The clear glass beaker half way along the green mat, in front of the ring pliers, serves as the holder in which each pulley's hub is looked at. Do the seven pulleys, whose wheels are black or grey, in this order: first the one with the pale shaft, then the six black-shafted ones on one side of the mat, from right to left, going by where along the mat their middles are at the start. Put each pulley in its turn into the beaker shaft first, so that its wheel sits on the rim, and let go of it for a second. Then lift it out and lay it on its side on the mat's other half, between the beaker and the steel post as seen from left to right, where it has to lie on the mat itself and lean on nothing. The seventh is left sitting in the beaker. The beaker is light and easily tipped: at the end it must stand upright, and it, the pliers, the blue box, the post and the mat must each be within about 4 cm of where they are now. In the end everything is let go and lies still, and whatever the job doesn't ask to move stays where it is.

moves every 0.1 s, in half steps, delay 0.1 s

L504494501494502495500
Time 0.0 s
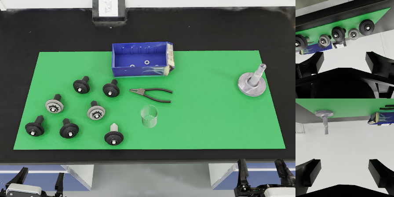C561 R571671294497510599400495497085 L422684294502535594403479510086

L512488502488502490500
L522474508477504481500
L531452515472504475500
L543438530468502469500
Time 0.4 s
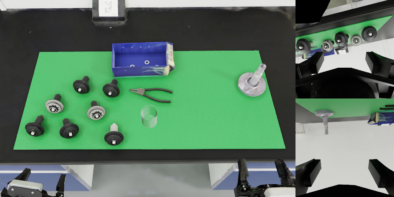C561 R571671294497510599400495497085 L423685294504546589402484513086

L550438540463500470500
L556448548462496474500
L544462538475494483500
L544468544477490487500
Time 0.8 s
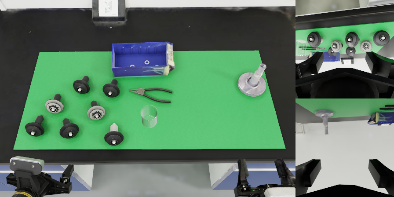C561 R571671294497510599400495497085 L432679300514565575401504515086

L531474535483492492500
L544478541479492494500
L555484547477490497500
L562488550475488496500
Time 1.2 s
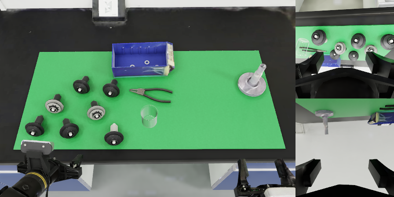C561 R571671294497510599400495497085 L437678305513573567401509510086

L565494550478486498500
L567502544479486501500
L569504543482486503500
L549500532486488504500
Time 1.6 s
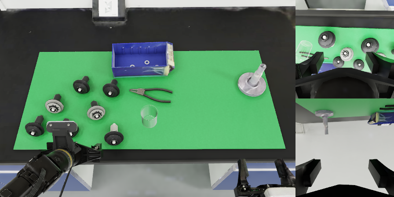C561 R571671294497510599400495497085 L451682313509584554401510501086

L545502526491488505500
L545506521492488507500
L543504520494490508500
L533500516497490507500
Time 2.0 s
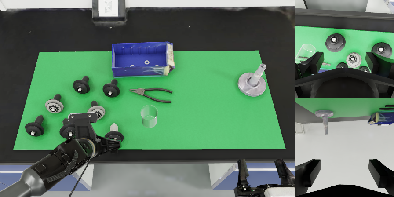C561 R571671294497510599400495497085 L460687317505588548400508496086

L526492513498492506500
L509484508501494506500
L506482505501494506500
L505480504502494507500
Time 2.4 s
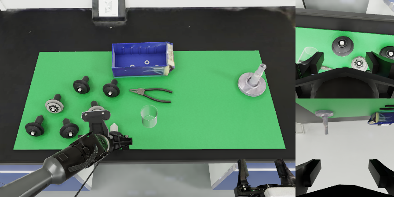C561 R571671294497510599400495497085 L465691319502589545400506493086

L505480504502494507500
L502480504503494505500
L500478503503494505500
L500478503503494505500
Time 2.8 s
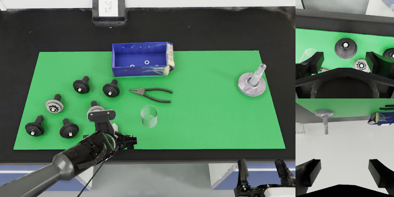C561 R571671294497510599400495497085 L468693319500590544400505491086

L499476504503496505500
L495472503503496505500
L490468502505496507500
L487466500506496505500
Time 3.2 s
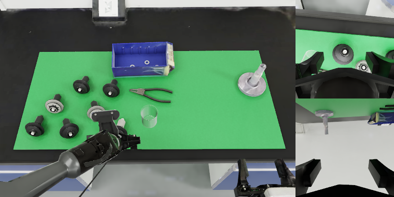C561 R571671294497510599400495497085 L469694320499590543401504491086

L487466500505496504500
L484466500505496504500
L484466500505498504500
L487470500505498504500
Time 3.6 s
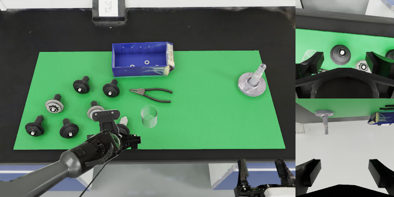C561 R571671294497510599400495497085 L469693320498590543401503490086

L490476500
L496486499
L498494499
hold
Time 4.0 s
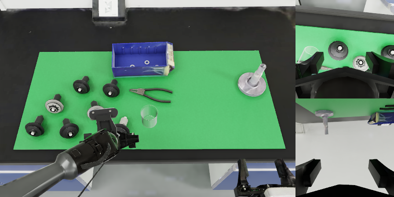C561 R571671294497510599400495497085 L467690320497589545401502489086

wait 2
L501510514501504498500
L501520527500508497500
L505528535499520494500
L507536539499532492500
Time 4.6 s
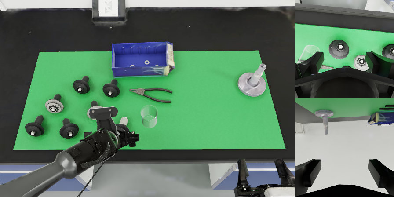C561 R571671294497510599400495497085 L468691323500589546400503493086

L510536532498538490500
L511536527499538489500
L513542528498530490500
L516544531500522490500
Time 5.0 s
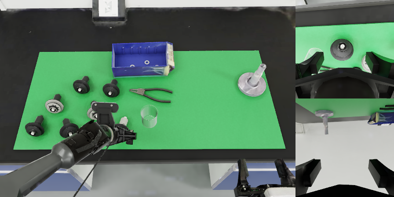C561 R571671294497510599400495497085 L469696328512590543401507513086

L515538525501512493500
L515534523502504491500
L513530518501500493500
L513526518501500493500
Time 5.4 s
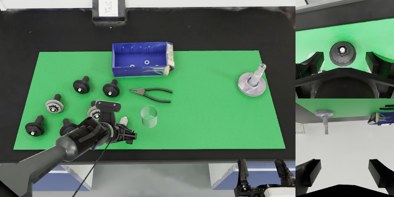C561 R571671294497510599400495497085 L470702331515590541402508518086

L513522516501498493500
L512516517503498493500
L512508517505498491500
L512508517505498491500
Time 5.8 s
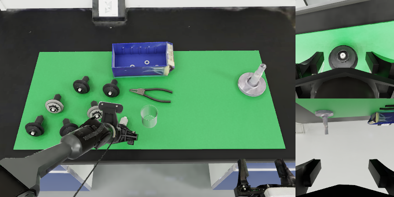C561 R571671294497510599400495497085 L471706331515590540402508519086

L510510516503498493500
L510512516503498493500
L510506513503498493500
L510500513503498493500
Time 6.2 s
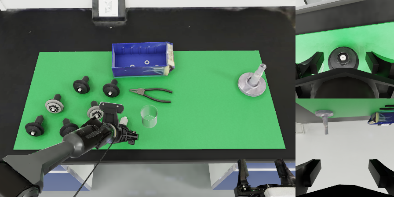C561 R571671294497510599400495497085 L471707332515590540402508519086

L508496512503498493500
L508496512503498493500
L508496512503498493500
L508496512503498493500
L508496509503498493500
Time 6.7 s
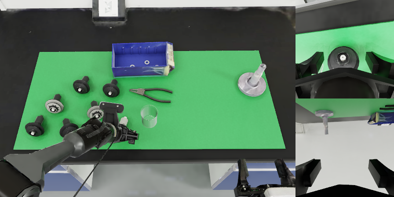C561 R571671294497510599400495497085 L471708333516590540402509519086

L506498505504498495500
L503498503
hold
hold
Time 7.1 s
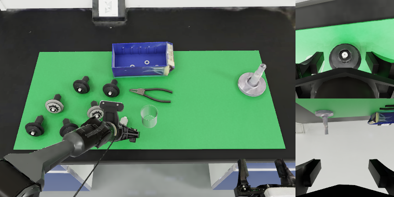C561 R571671294497510599400495497085 L472707334518589542402511518086

hold
L498502499500500500460
L498502499500500500460
L500486503500498500460
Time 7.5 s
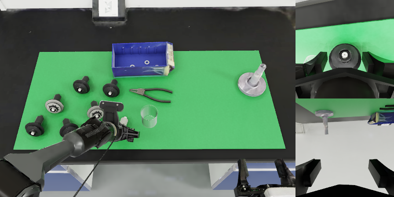C561 R571671294497510599400495497085 L472707334518589542402511518068

L502470507500498500460
L506442512497488495460
L511416522497480487460
L520404524494470479490
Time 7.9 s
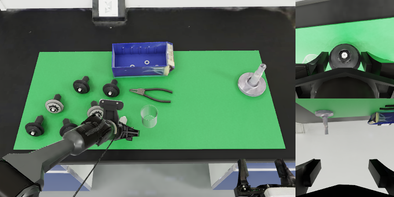C561 R571671294497510599400495497085 L472703335516590540402511513065

L524406522491462472490
L526420516485460470490
L526430513484460469490
L527438511484462469490
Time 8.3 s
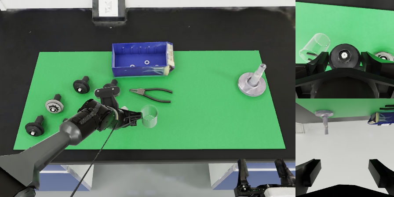C561 R571671294496510599400495497085 L475693338519590539403523494065

L530442511482462468490
L532448508482462468490
L533452506481462466490
L535454508479464465490
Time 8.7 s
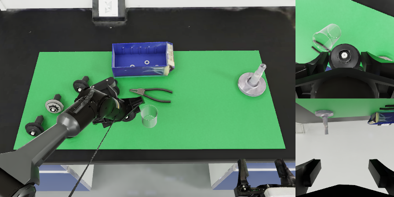C561 R571671294496510599400495497085 L479686340525590535413537467065

L535454508479464465490
L537454509478464467490
L538454507476464466490
L539454506476466466490
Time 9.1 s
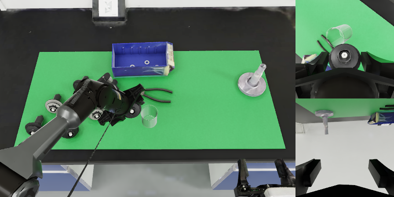C561 R571671294496510599400495497085 L484682341532590530428544446065

L537452505475466464490
L539452506475468464490
L540450504473468463490
L540450504473468463490
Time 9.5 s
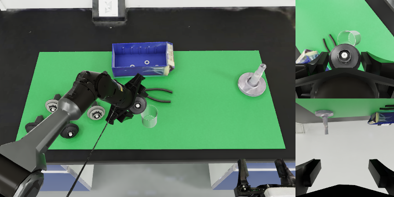C561 R571671294496510599400495497085 L488678343540588525448545427065

L542448503473468463490
L542448503472470462490
L542446503470470460490
L542446503469472462490
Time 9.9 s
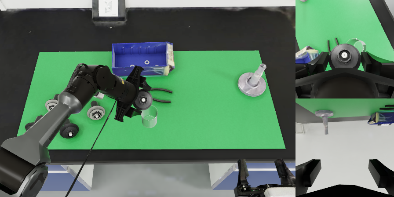C561 R571671294496510599400495497085 L492676344547585522467540415065

L542444503469472462490
L542444503467474461490
L542444503466474460490
L538446500469478462490
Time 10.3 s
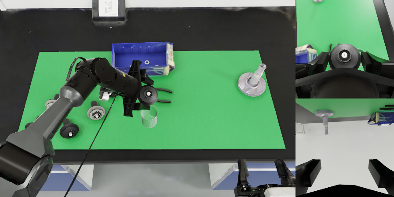C561 R571671294496510599400495497085 L497674347556581518488529405065

L534448496474480466490
L532448495477484468490
L528450491483490473490
L526456490486492476490
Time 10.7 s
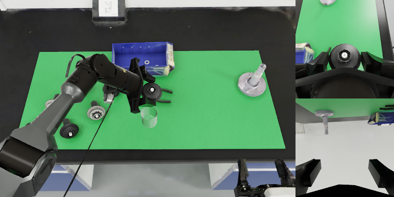C561 R571671294496510599400495497085 L500673349562577515505516401065

L524462489486494476490
L523462490488494477490
L522460489491496480490
L517458488494498482490
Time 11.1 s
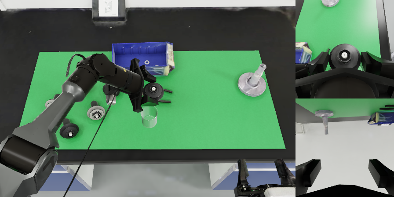C561 R571671294496510599400495497085 L501673349564575514508511401065

L517456485498500483490
L517456485498500483490
L517454485498502483490
L514456489500502487490
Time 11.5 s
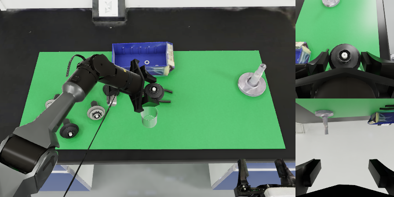C561 R571671294496510599400495497085 L502673349566574514510509401065

L510464490500502490490
L506474492501502493490
L505486494
L503496497
